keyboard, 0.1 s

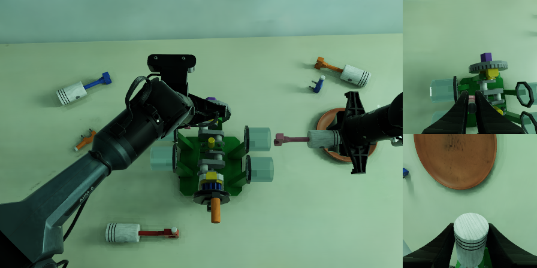R 279 734 347, -26 93 25, 0 26 -97, 40. L -39 631 360, 9 88 47, 99 -6 -9, 10. Camera 855, -1 90 44, 100 1 0

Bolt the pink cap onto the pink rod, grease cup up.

R> x40 L> d4 f4 s2 q1 x10
